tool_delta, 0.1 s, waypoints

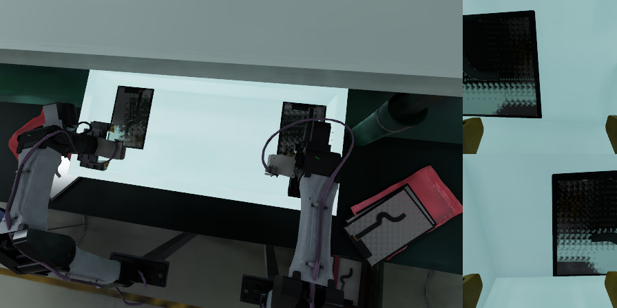R 116 743 39, -1 100 -1, 16 1 99, 93. L -493 745 126, 1 100 9, -17 9 -98, 92. Camera 840, -11 99 13, 99 12 0

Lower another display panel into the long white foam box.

R500500492497500500501 L497497506496501501502
